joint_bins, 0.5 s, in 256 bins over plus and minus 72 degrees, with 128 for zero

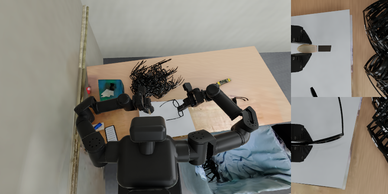R joints -50 -75 53 -107 -141 70 -42, 345 -254 101, 0 34 -94, 27 -91 -32, 7. L joints -67 37 -78 -122 159 7 85, 333 -25 117, -1 -21 -98, 1 -98 21, 20. Camera -107 -7 1219, 45 1 -89, -3 -100 -2

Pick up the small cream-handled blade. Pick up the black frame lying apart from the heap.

117 137 142 118 117 124 86 0 116 120 108 132 127 118 133 0
